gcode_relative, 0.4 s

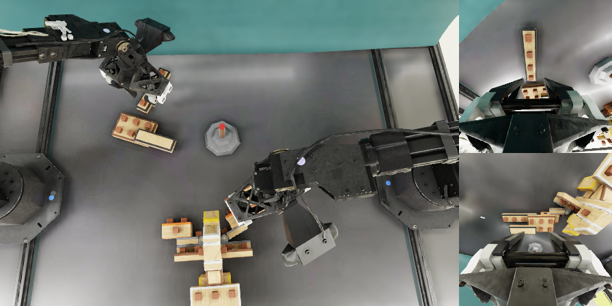R -36 -84 129, -1 -1 -100, -46 89 -1, 60. L 233 181 49, -1 3 -100, -46 -89 -2, 50. Camera -120 -7 704, 29 -2 -96, -3 -100 1

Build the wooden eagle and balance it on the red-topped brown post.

T1 G91 G1 X0.0 Y0.0 Z0.0 A0.0 B0.0 C0.0 S60.6
T2 G91 G1 X2.8 Y0.7 Z-2.6 A0.0 B0.0 C0.0 S50.4
